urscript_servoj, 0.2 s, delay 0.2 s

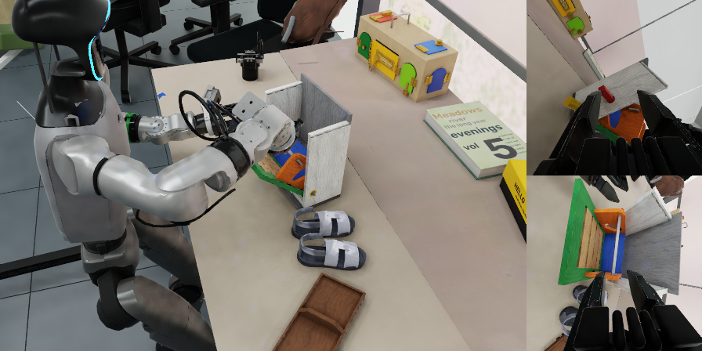R joints -93 -62 75 8 29 -2 52, 349 -36 188, 25 64 -72, 74 36 57, 30. L joints 4 27 -16 -19 -88 -18 0, 327 162 123, 98 -7 16, -17 -39 91, 50. Camera 159 -756 767, 16 73 -67, 98 -21 0
servoj([-1.6201, -1.0837, 1.3152, 0.1350, 0.5135, -0.0409, 0.9112]) # right
rq_move(159) # right
servoj([0.0688, 0.4726, -0.2825, -0.3302, -1.5282, -0.3143, -0.0047]) # left
rq_move(97) # left

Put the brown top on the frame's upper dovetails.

servoj([-1.6585, -1.1740, 1.3842, 0.1136, 0.3734, -0.0626, 1.0240]) # right
rq_move(158) # right
servoj([0.0902, 0.6051, -0.2426, -0.3227, -1.4831, -0.2722, -0.0809]) # left
rq_move(94) # left
